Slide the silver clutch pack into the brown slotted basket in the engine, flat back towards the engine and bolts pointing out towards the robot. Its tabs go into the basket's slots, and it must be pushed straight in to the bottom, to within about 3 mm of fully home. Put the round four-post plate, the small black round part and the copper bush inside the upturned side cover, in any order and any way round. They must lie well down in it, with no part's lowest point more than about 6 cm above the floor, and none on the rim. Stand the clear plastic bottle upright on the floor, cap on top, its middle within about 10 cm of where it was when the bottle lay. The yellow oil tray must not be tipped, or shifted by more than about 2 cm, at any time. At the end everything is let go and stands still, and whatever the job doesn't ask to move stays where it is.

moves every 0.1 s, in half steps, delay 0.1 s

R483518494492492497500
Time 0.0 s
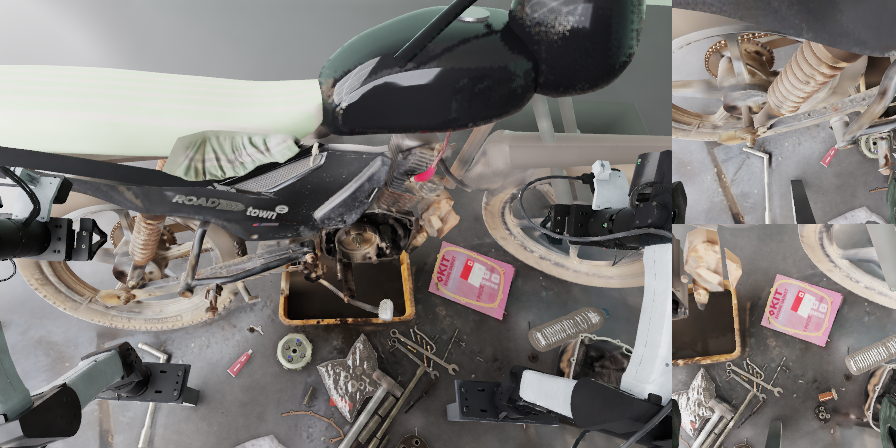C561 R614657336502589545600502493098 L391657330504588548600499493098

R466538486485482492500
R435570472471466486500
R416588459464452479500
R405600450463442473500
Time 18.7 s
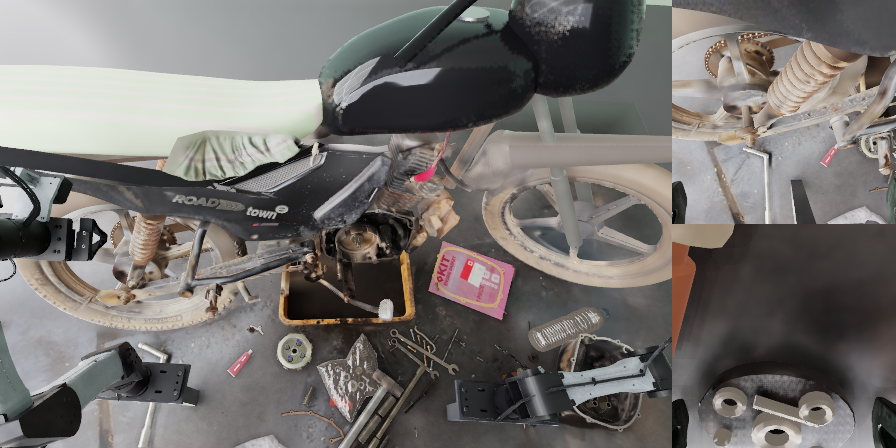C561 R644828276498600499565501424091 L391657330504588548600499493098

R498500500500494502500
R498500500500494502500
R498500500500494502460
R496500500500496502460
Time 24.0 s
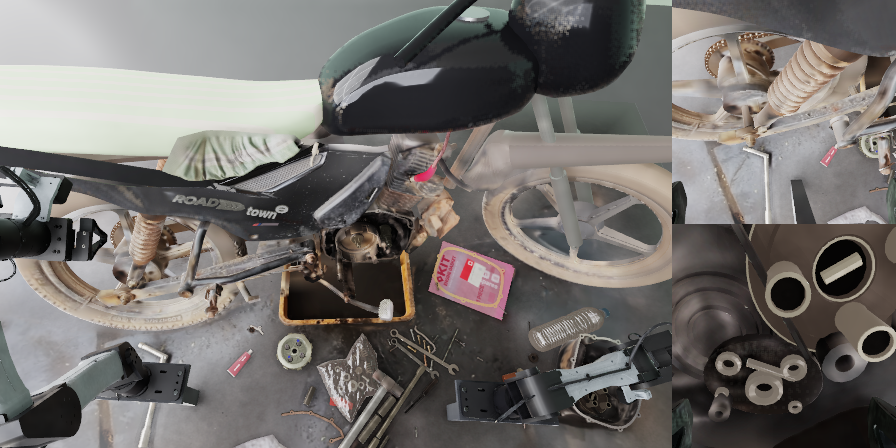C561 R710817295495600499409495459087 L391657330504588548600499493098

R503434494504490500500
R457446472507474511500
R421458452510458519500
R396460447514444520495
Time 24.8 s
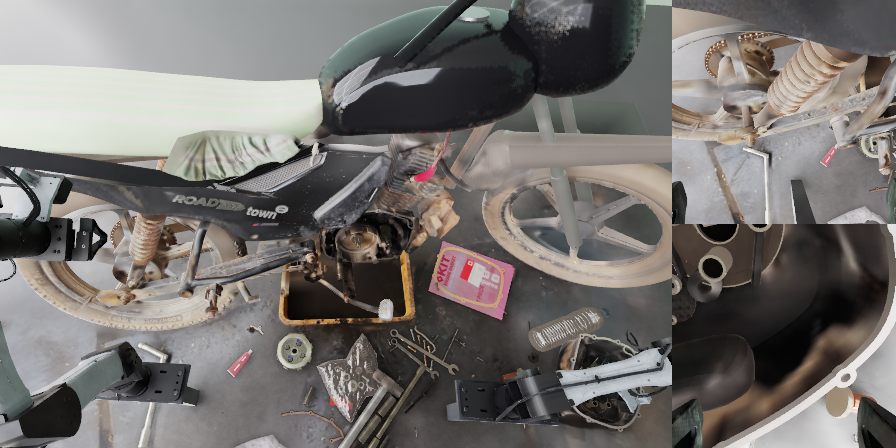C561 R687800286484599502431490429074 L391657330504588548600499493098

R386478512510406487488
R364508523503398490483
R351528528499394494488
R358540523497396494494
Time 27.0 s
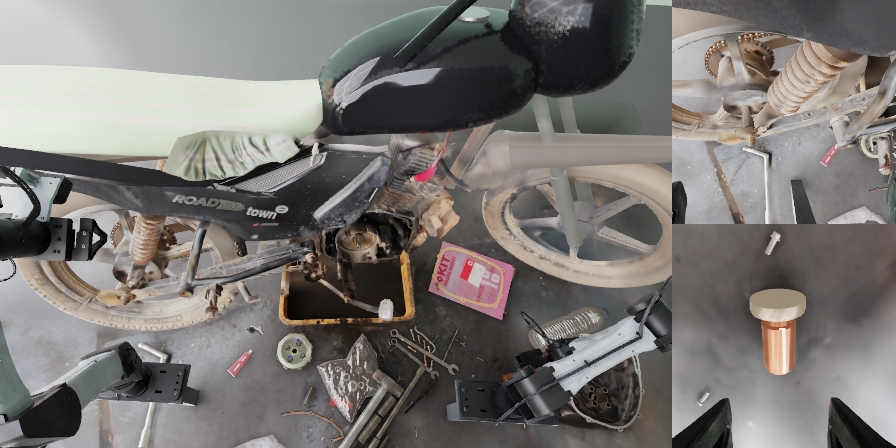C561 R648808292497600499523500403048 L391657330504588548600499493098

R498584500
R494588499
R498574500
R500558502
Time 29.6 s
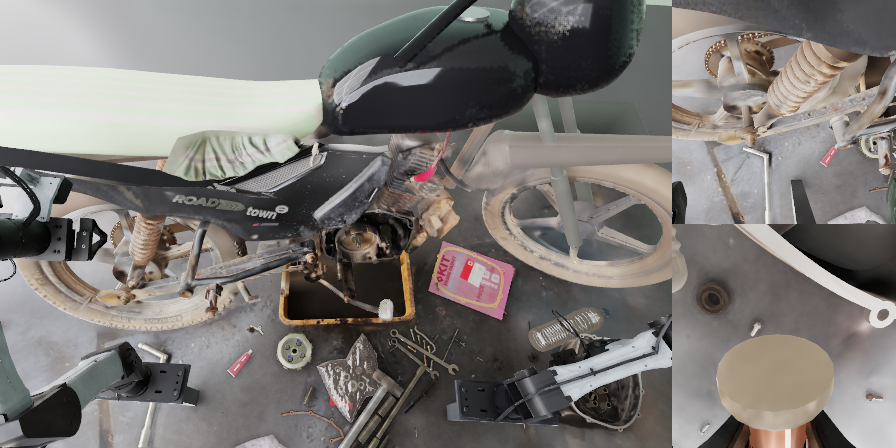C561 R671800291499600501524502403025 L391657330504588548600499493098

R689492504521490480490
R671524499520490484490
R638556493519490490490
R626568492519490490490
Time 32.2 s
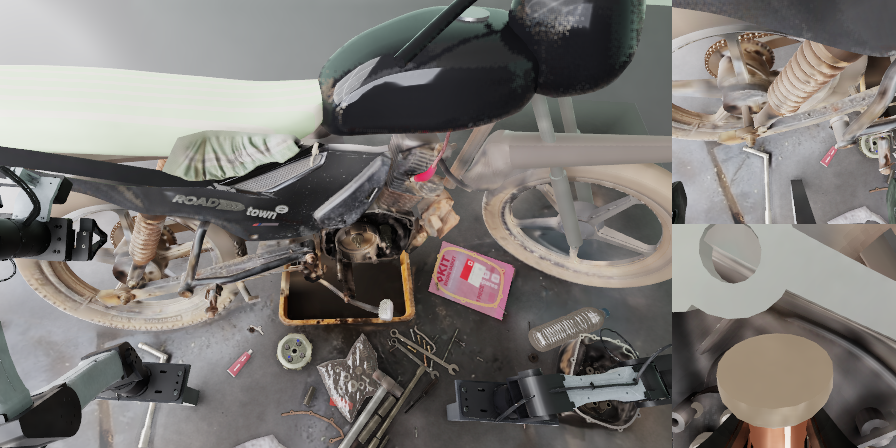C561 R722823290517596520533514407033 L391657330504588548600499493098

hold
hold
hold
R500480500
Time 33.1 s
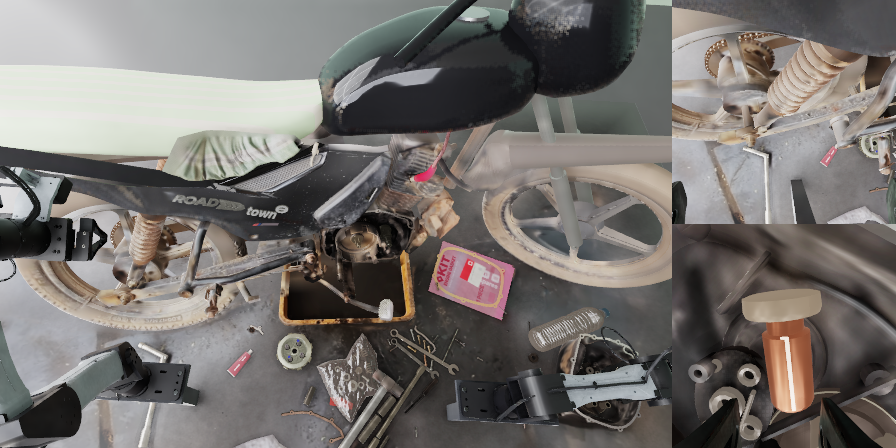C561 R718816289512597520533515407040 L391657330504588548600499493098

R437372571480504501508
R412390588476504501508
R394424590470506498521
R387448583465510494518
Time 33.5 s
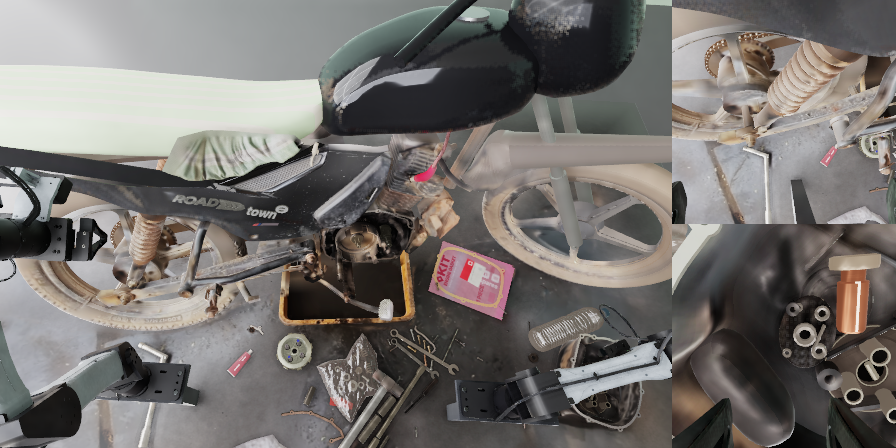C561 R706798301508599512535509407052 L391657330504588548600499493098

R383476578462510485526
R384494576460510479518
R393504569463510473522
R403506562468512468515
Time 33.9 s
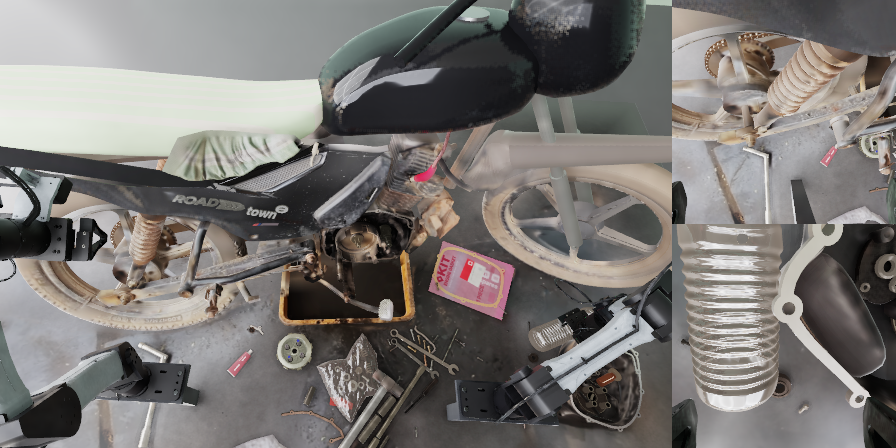C561 R684796318511599495540491409086 L391657330504588548600499493098

R441518533475514471507
R466534502481514477500
R485532476486514484500
R501518476490512487500
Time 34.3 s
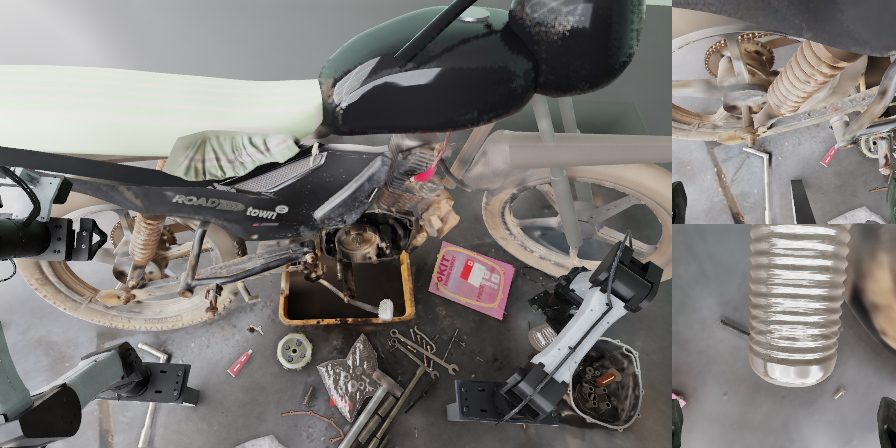C561 R673800327521597485538478410097 L391657330504588548600499493098

R511500489495508489500
R509498493495506489500
R509498493497506492500
R507498493497504492500
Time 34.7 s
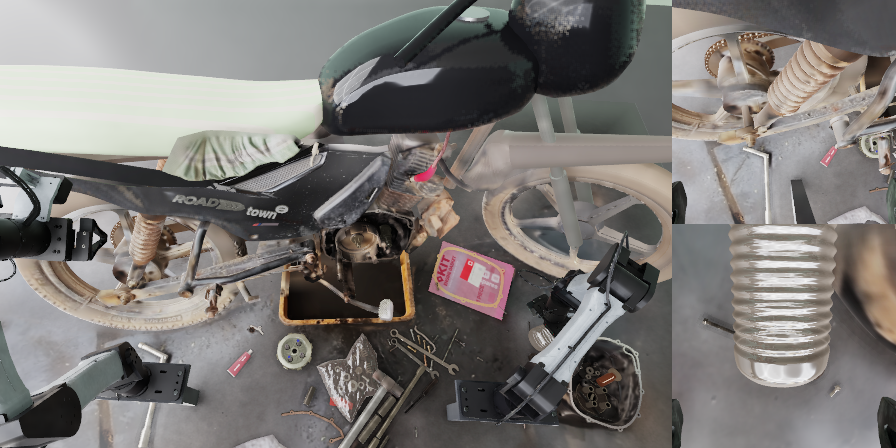C561 R673801325522596483535476410097 L391657330504588548600499493098

R505500495497504494500
R499500494
R497502496
R494502497
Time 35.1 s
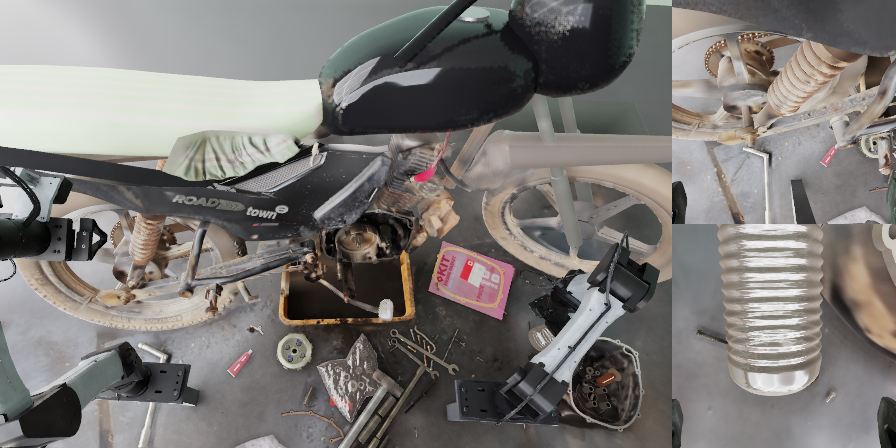C561 R674801325526595481532474409097 L391657330504588548600499493098

R494502497
R494502499
R494502499
R494502497
R494502497
R496502498
R496502498
R500526498
R506548497500498498500
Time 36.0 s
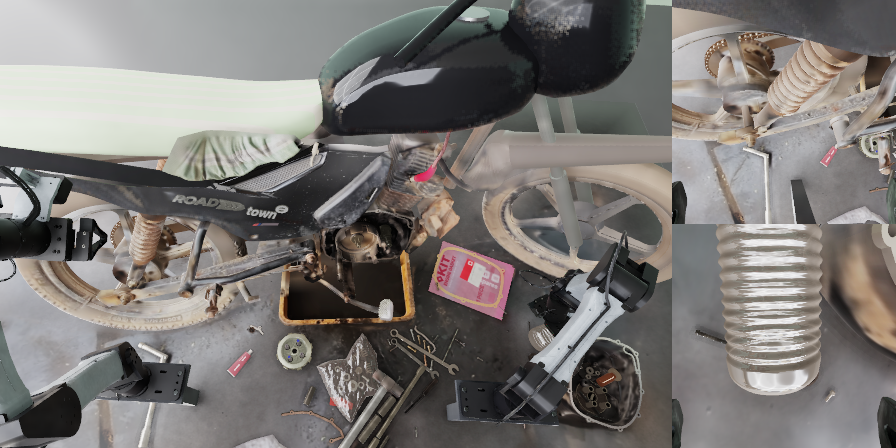C561 R674801324526595481532473409097 L391657330504588548600499493098

R519576496
R532584498
R542572499
R543556497
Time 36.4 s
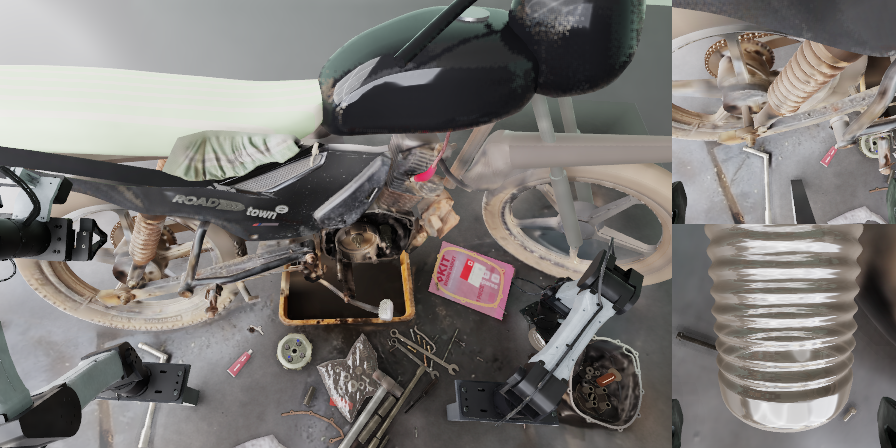C561 R673815323525595480533472410097 L391657330504588548600499493098

R543540497
R542534499505498495500
R534518502504498497500
R528506501
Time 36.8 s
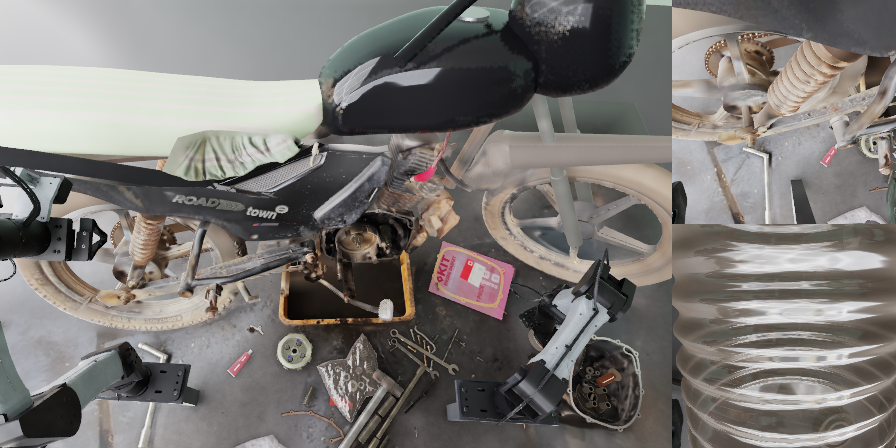C561 R675823321526595480533472410097 L391657330504588548600499493098

R525496507
R525494509
R523494507
R522496505
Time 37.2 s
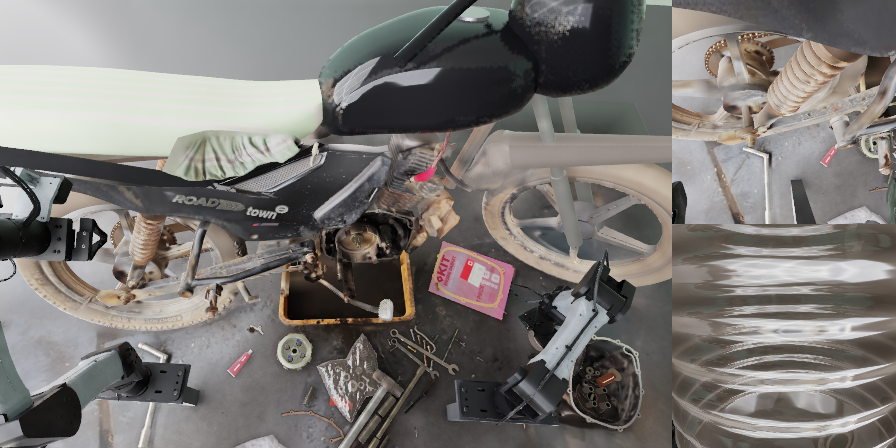C561 R676824321526595481533473410097 L391657330504588548600499493098

R518496504
R510498503
R504498502
R502500502
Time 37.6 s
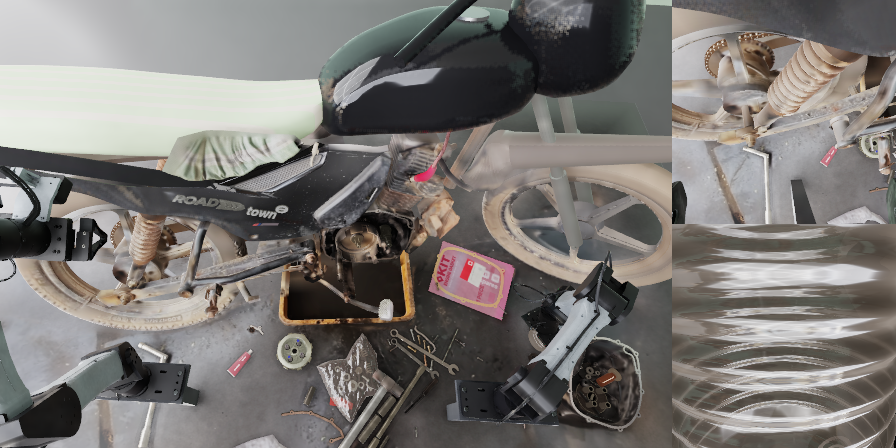C561 R679823322527595482533473410097 L391657330504588548600499493098

hold
hold
hold
hold
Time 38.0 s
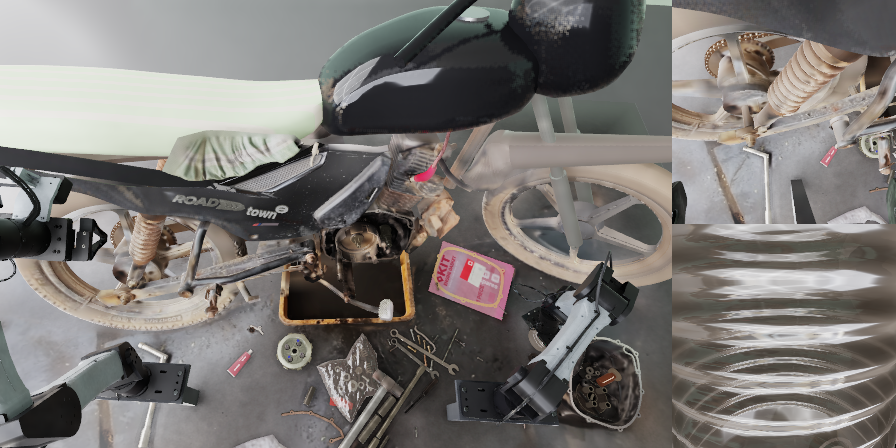C561 R679823322527595482533473410097 L391657330504588548600499493098

R500500502500500500460
R500500500500500500460
R500500500500500500460
R500500500498500500460
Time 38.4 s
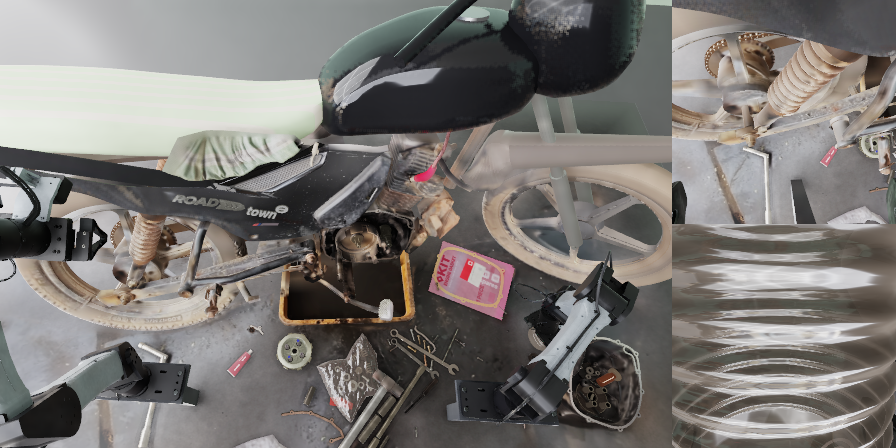C561 R679823322527595482533474409078 L391657330504588548600499493098

R500500500498500500460
R493482505
R483464510500498500490
R456450498504492502490
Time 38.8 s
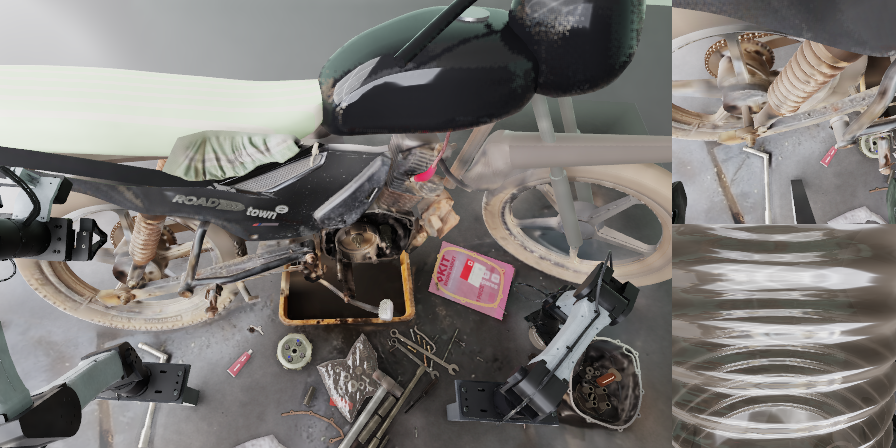C561 R679823322526595482533474409078 L391657330504588548600499493098

R438436494510486503490
R422446478513478506490
R410462465517472508490
R397478451517468512490
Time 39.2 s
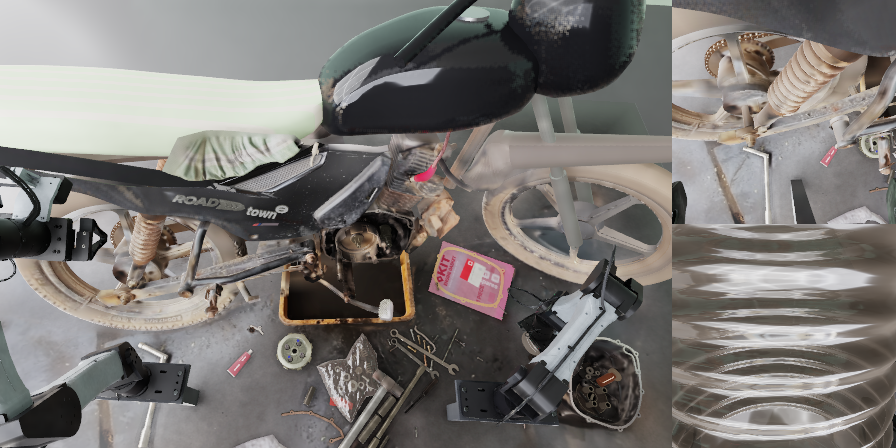C561 R670818317526596486537477410078 L391657330504588548600499493098

R391486440514466516490
R393486438516466514490
R395488434516466514490
R382498427512468516490
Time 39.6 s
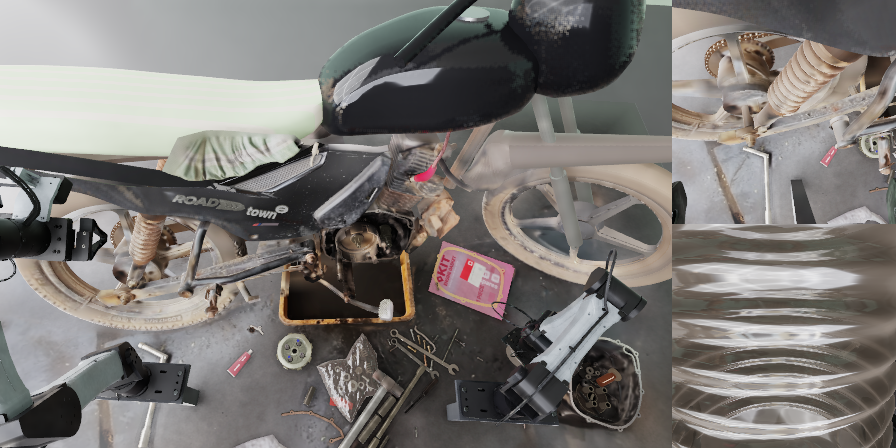C561 R653815308525597502552489415078 L391657330504588548600499493098

R369506419510466519490
R387524435506472519490
R417536457504480515490
R455536486503486508490
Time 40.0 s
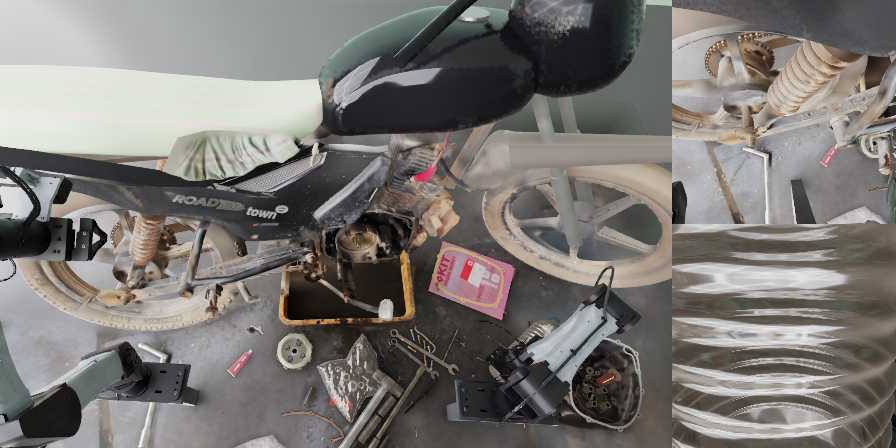C561 R637818296518598510563496422078 L391657330504588548600499493098

R482534500503492504490
R497518508504496500490
R493506505
R490498501
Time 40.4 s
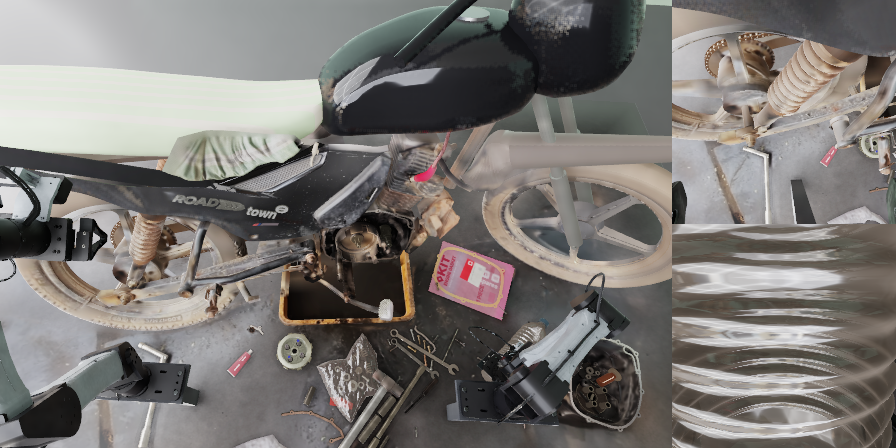C561 R634823295517598512565498424078 L391657330504588548600499493098

R492498501
R492498501
R492498501
R492498501
R492498499
R492498499
R492498499
R492498499
R494498499
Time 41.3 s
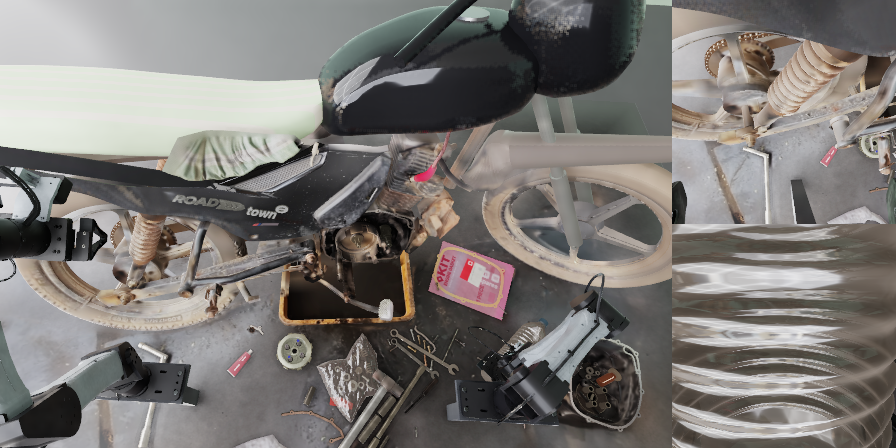C561 R634823295516598513566499425078 L391657330504588548600499493098

R496498498
hold
hold
hold
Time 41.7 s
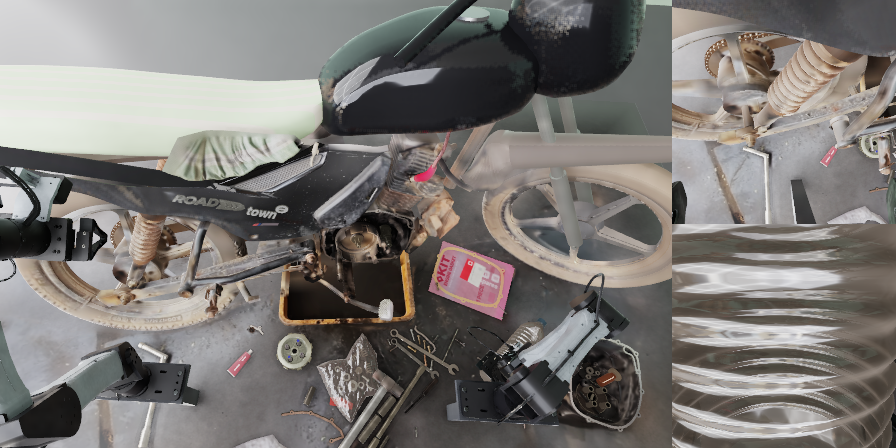C561 R633823295515598513566500425078 L391657330504588548600499493098

R504498499
R504498499
R504498499
R504500500
R504500500
R504500500
R504500500500500500521
R504500500500500500521
R504500500500500500518
hold
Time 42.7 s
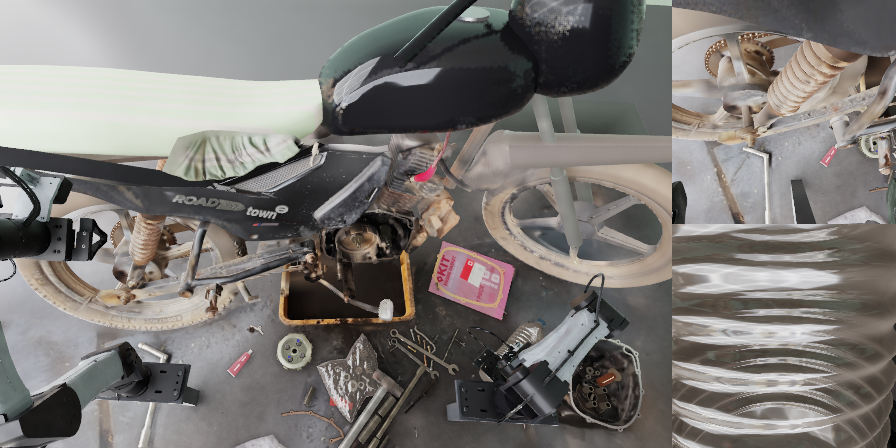C561 R633823295515598513566500425097 L391657330504588548600499493098

R504500502
R504500502
R513490512498500502500
R524482521496502503500
R546476538495502505500
R560476552493502507500
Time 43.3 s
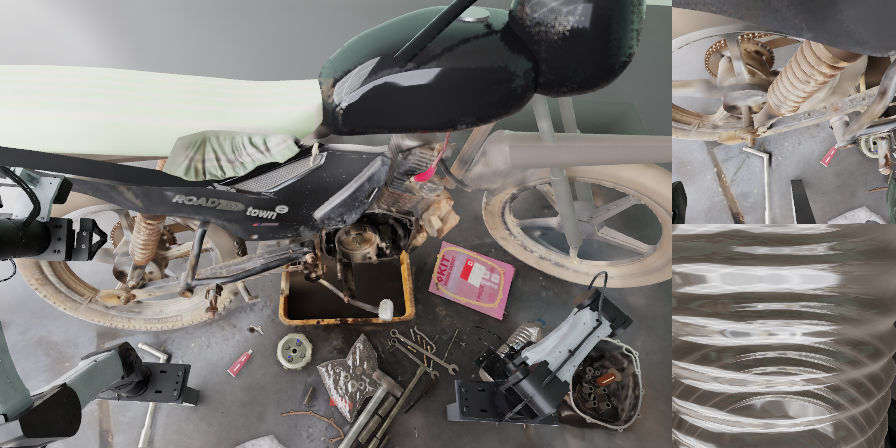C561 R633822295510599509566500425097 L391657330504588548600499493098

R571482561493502509500
R576486566493502507500
R580488570493502505500
R576488570491502507500
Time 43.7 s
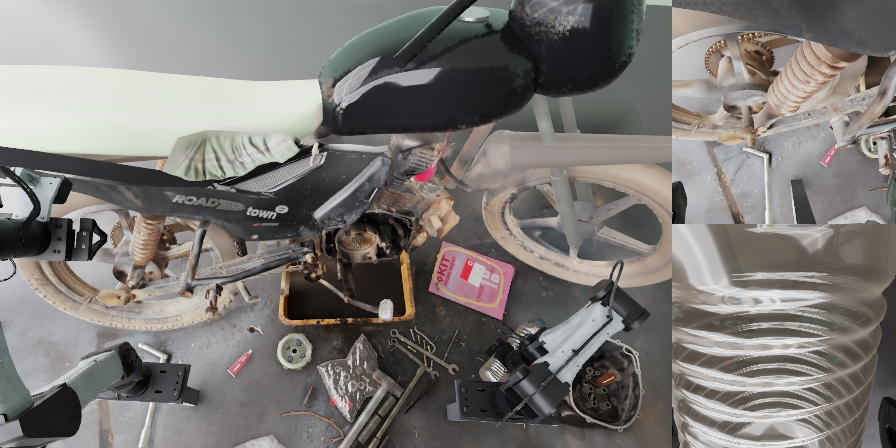C561 R641820301500600501566501425097 L391657330504588548600499493098

R576488570491502509500
R578488572491504507500
R581490575493504507500
R579492574491502507500
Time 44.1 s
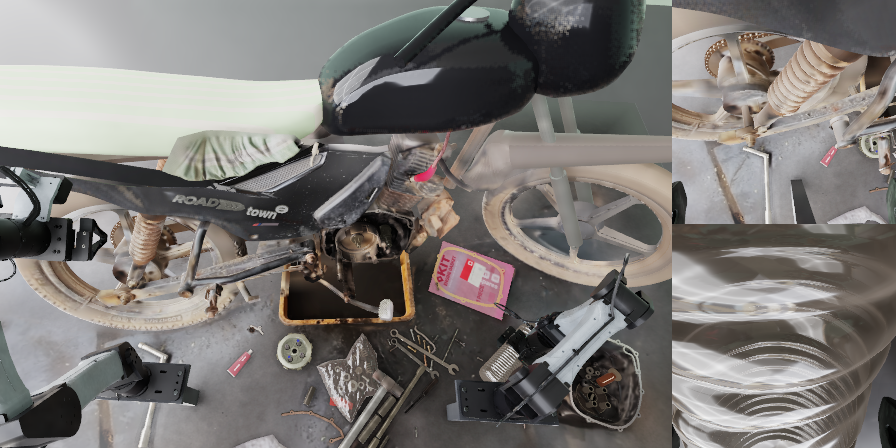C561 R649819308488599491566501425097 L391657330504588548600499493098

R574498570491502507500
R557512558489502511500
R528528532489502511500
R510536517491502509500
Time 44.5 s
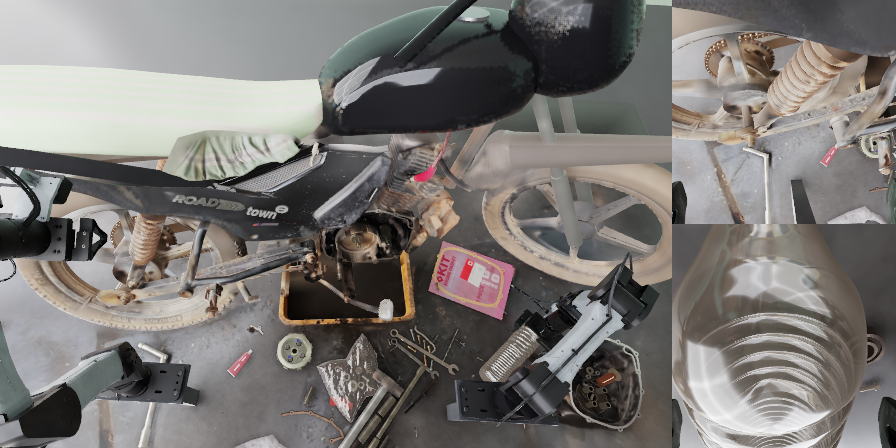C561 R663817319482597485566501425098 L391657330504588548600499493098

R499538510491502507500
R497538508493502505500
R495530505
R494520503
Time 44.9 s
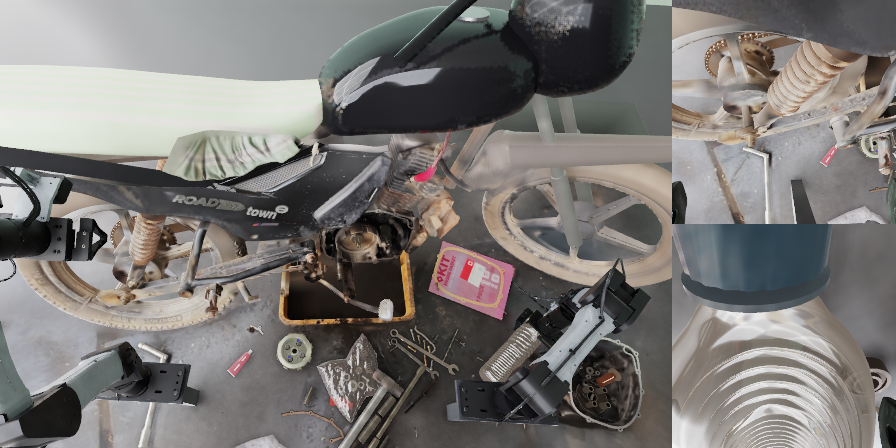C561 R665821321478596482566501425098 L391657330504588548600499493098

R492512501
R492512503
R490512501
R490512501
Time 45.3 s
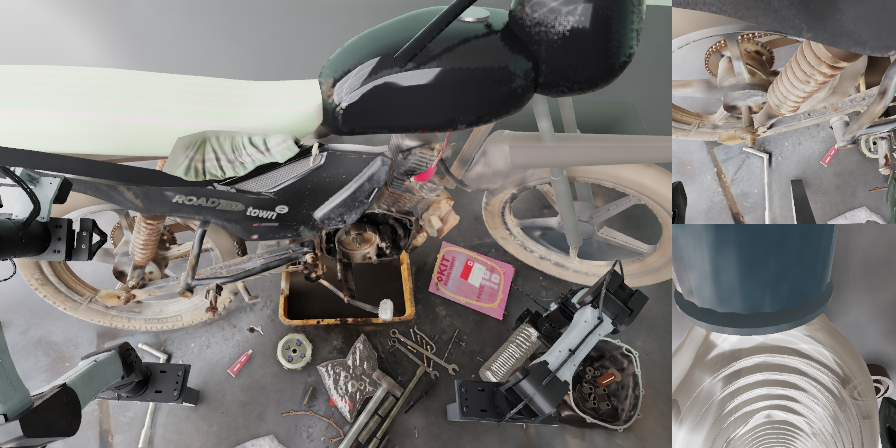C561 R665822321478596482566501425098 L391657330504588548600499493098

R490510499
R494506499
hold
hold
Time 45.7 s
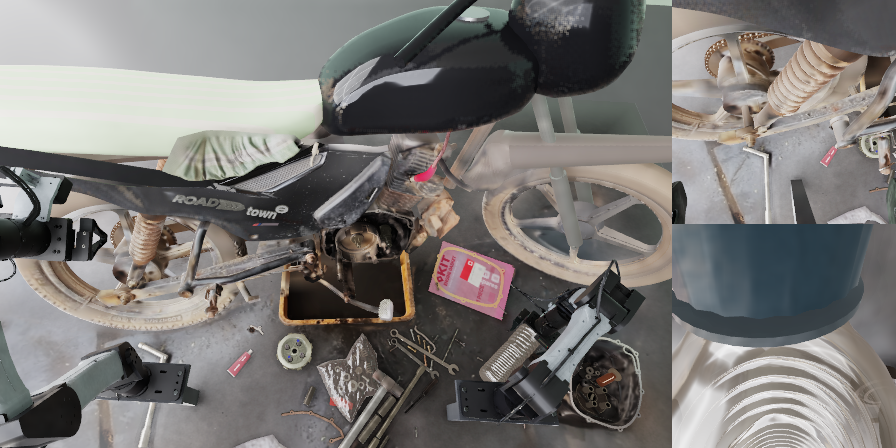C561 R664824321477595481565500424098 L391657330504588548600499493098

hold
hold
hold
R500500500500500500460
R500500500500500500460
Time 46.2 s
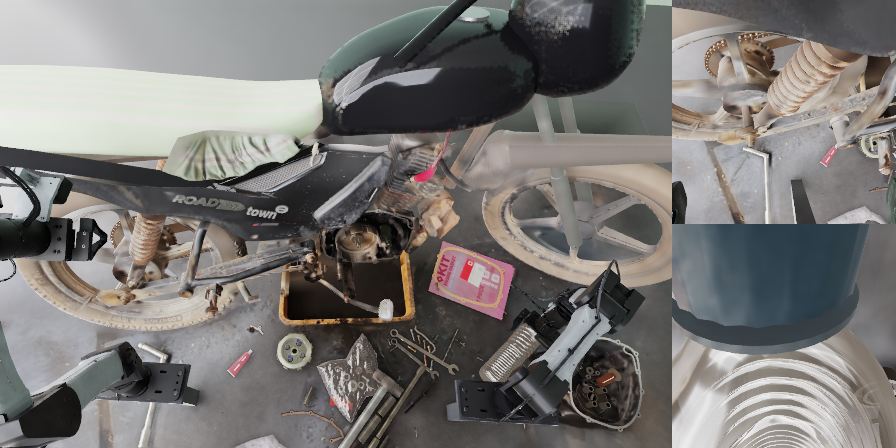C561 R664824321477596481565500424088 L391657330504588548600499493098

R500500500500500500460
R500500500500500500460
R500500500500500500460
R500500500500500500460
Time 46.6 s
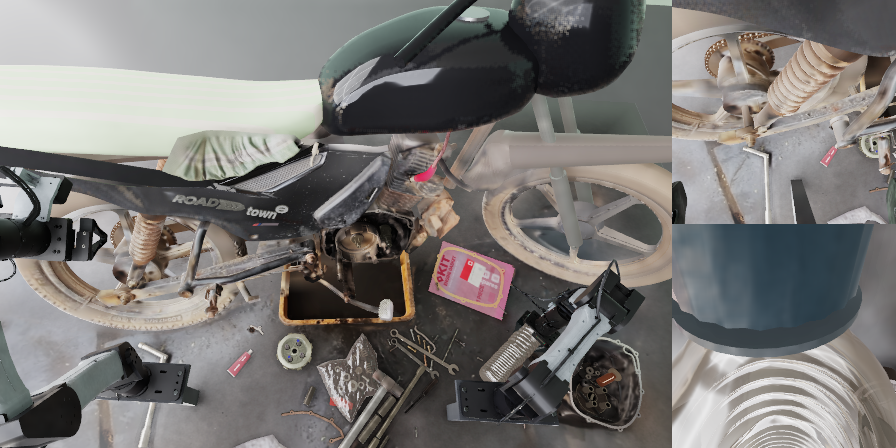C561 R664824321477596481565500424078 L391657330504588548600499493098

R500476500
R500452500
R528418516505502478490
R573386543512504455490
R610364568518506434490
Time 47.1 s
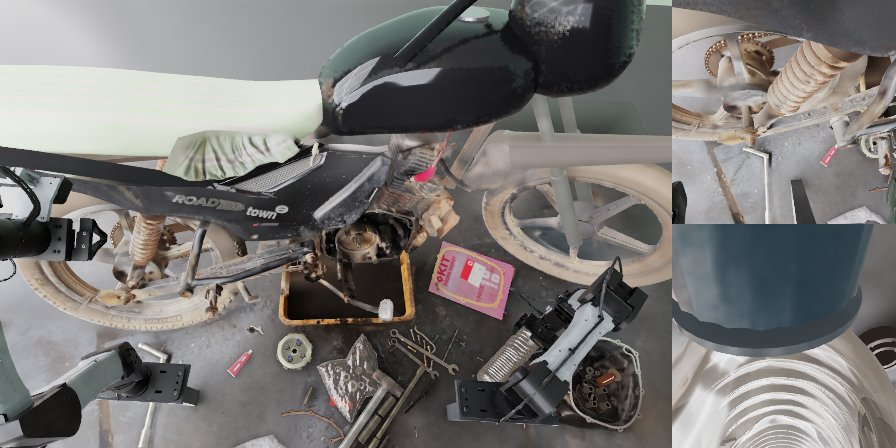C561 R661819319479596479565498424078 L391657330504588548600499493098

R620356569517510426490
R608366554516514423490
R596378538513518425490
R587386529515522427490
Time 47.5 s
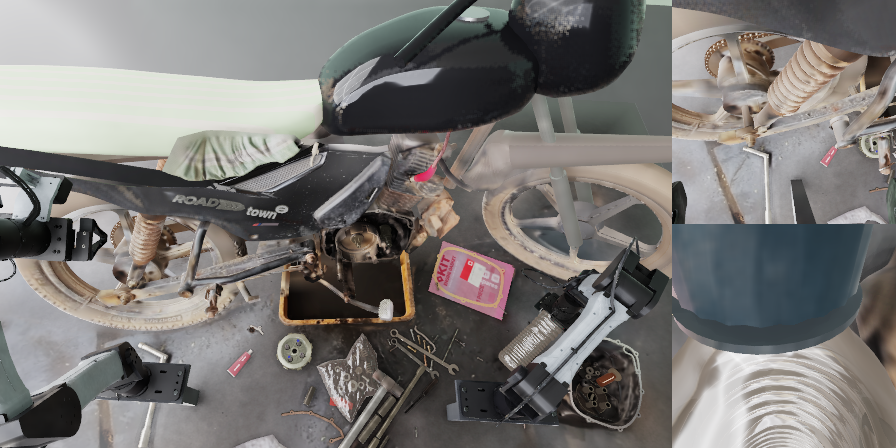C561 R679801331519598493559483421078 L391657330504588548600499493098

R585388529517526428490
R579390528523530428490
R573392525529532429490
R568400517533534432490
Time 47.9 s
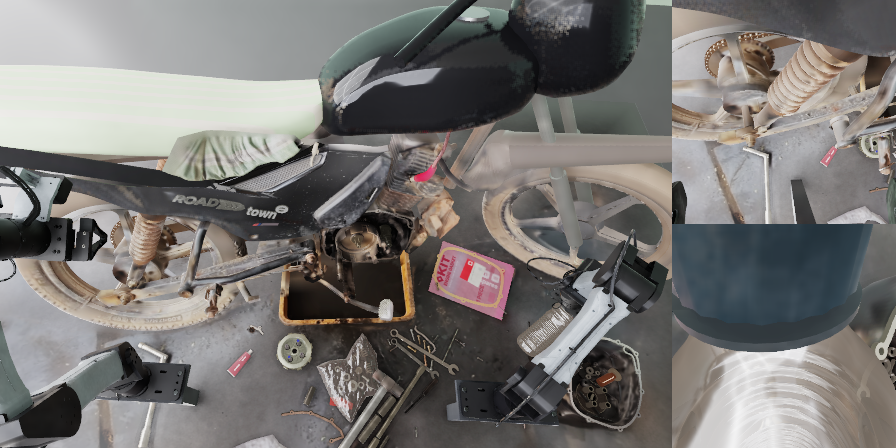C561 R692788338555584501541475412078 L391657330504588548600499493098

R567410510533536434490
R564424500534536436490
R554450485532536439490
R536490466526534451490
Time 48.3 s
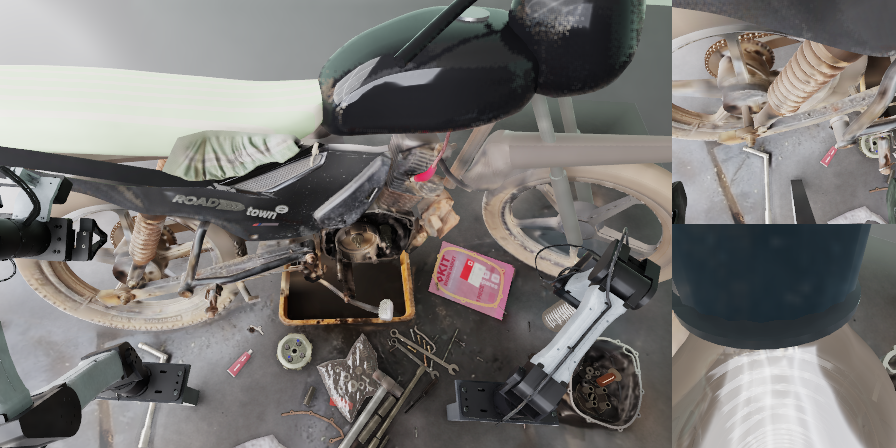C561 R704773344584554508519486403078 L391657330504588548600499493098

R531504462524532457490
R522512470516526468490
R517520478511520479490
R510524483505514489490
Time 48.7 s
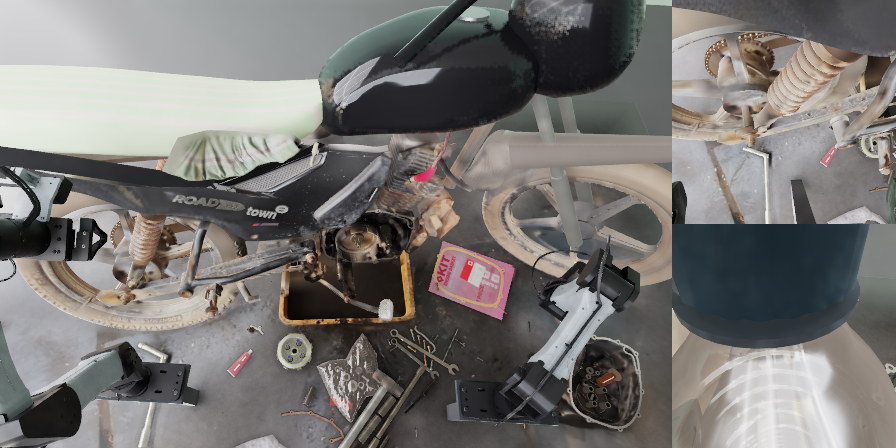C561 R707776341594534502504495400078 L391657330504588548600499493098

R507524489505508491490
R507510493505506493490
R507498495505504495490
R506490497502504496490
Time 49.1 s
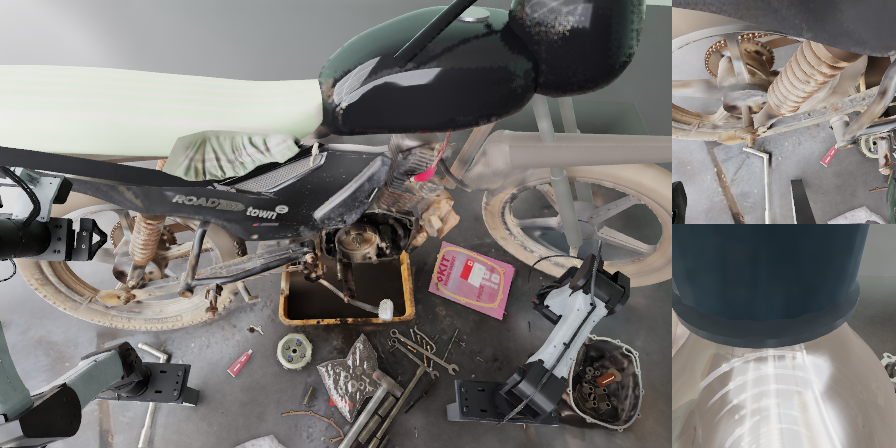C561 R708782340595532499500496400078 L391657330504588548600499493098

R506492497
R506492497
R506492497
R504494497
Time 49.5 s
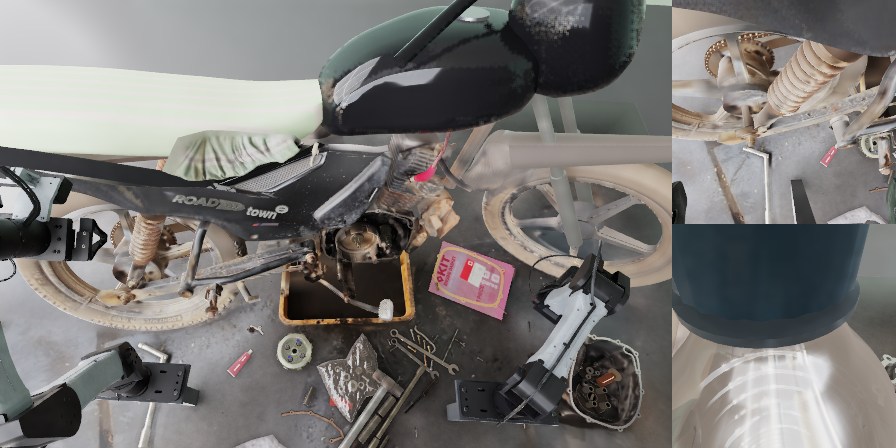C561 R708781340595531499500497400078 L391657330504588548600499493098

R504494497
R504496497
R504496497
R502496498
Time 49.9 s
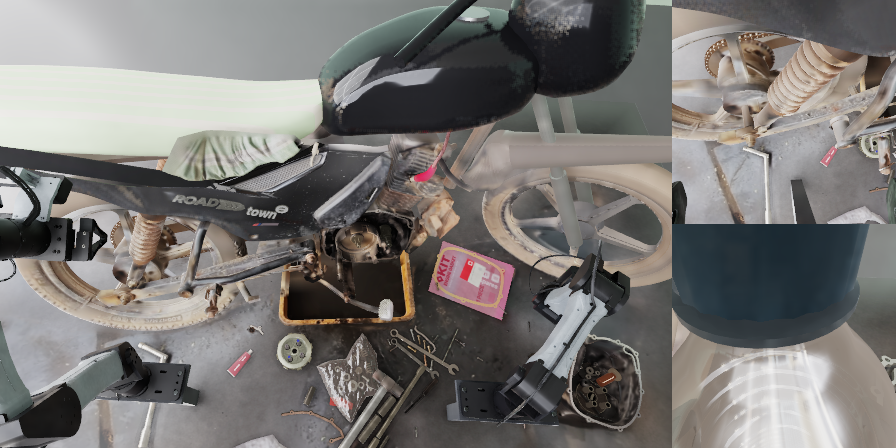C561 R708781339595530498499497400078 L391657330504588548600499493098

hold
hold
R502504498 L525516497494514501500
R502508500 L549532496487526504500
R500512500 L586564489477548507500
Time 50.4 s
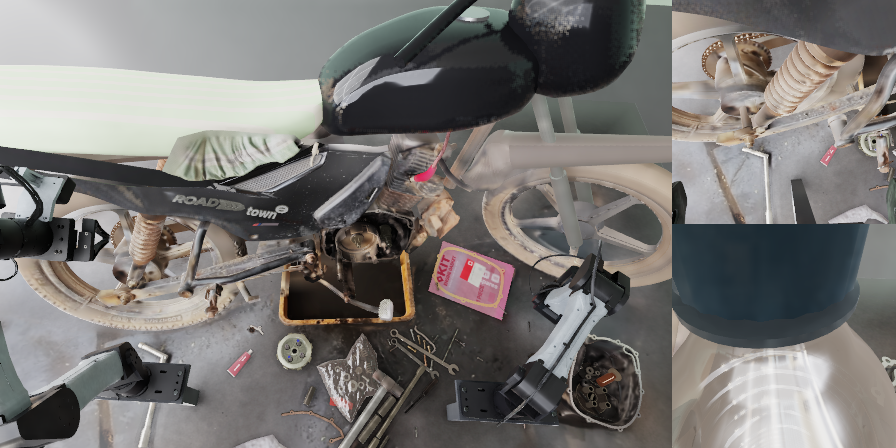C561 R708781340595530498499497400078 L393657330506588546599499488098

R498514500 L609584483470560512500
R498512498 L622596479468566516500
R498508498 L626602479469568520500
R498506500500498500521 L624610475471564525500
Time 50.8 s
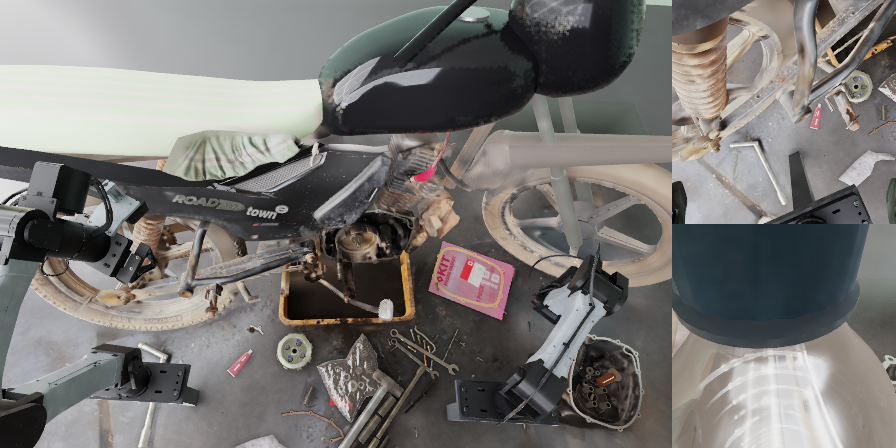C561 R708782340595530498499498400078 L414670327516595527586500450098

R498506500500498500521 L621614471473562525500
R498508500500498502518 L613620468477558525500
R498506500 L609626465481556526500
R482494502 L601634462485556524500
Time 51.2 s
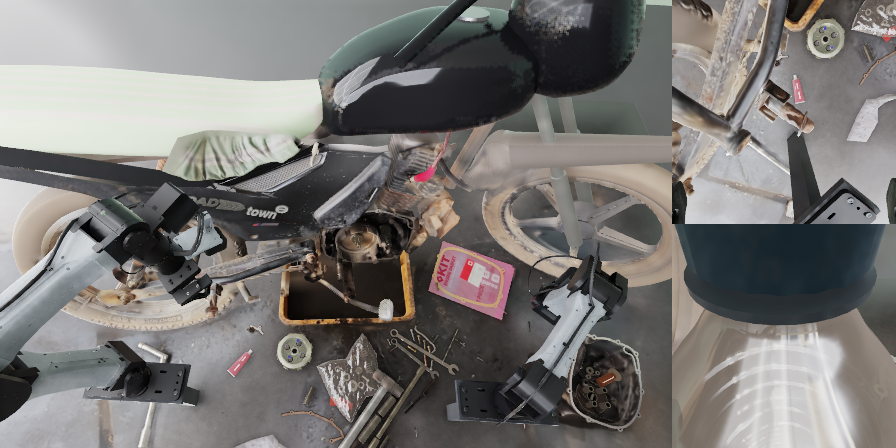C561 R708782340596529498499498400097 L437689323513599507559498419098

R464486501 L596638460487556525500
R444474497 L583644462489554523495
R433454508 L579648464491556521495
R419424520505500495500 L570654470494556519494
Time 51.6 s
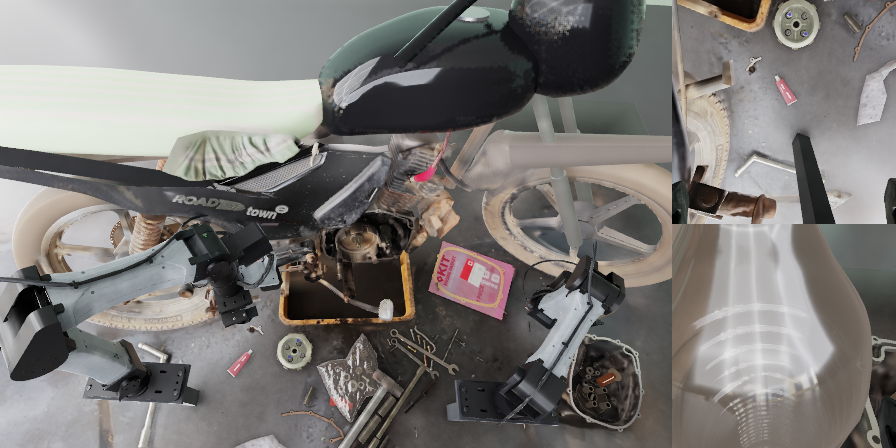C561 R701784336594533498500495400098 L456712317504600498532497405095

R411406521507502493500 L566658474496558518500
R401404516507504493500 L555662481498558516494
R398408509507506493500 L550664484500558516495
R417422504509508493500 L545664492502556512493
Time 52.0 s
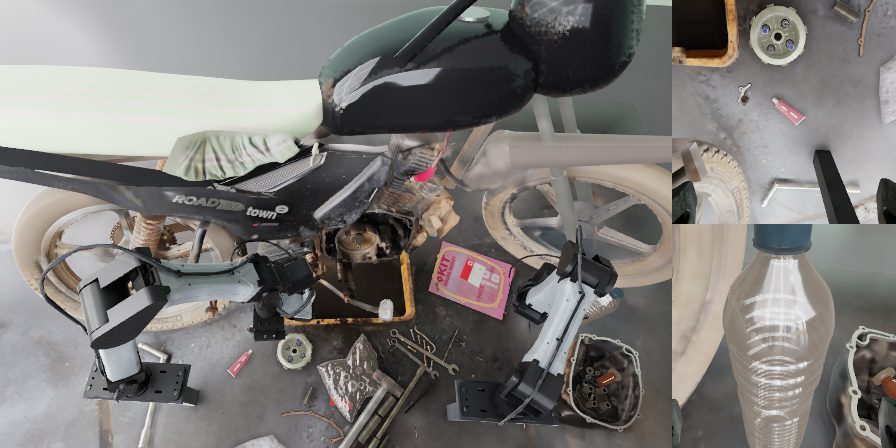C561 R685775339595532500502494400098 L470739314496600495504495400087

R436434500509508493500 L550664500505556509495
R467452494507508495500 L544662505507554505500
R485464494504508497500 L535666506507552505500
R494470497502506496500 L518664502505548505500
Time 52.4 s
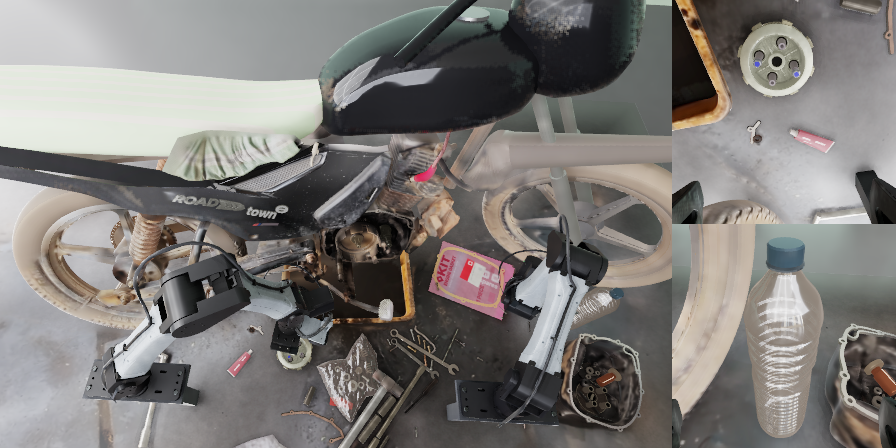C561 R676769340595531500501496400098 L478768313492600498478497403082

R496472501 L506660501505546505500
R496472501 L496628500505536505500
R496472503 L494598499503526504500
R497478506 L500552502504516502500
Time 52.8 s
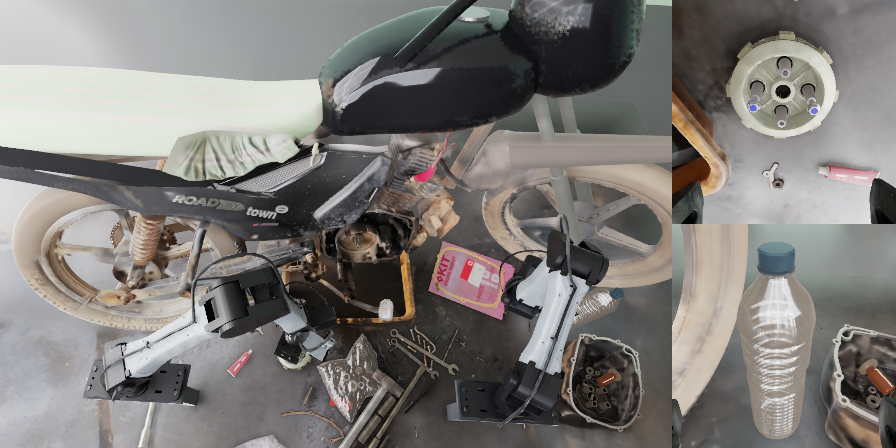C561 R676767339595530498499497400098 L478794313491600502460498408082

R498488504 L505524505504510500500
L506508503502508500500
L506506503502506500500
L502508500
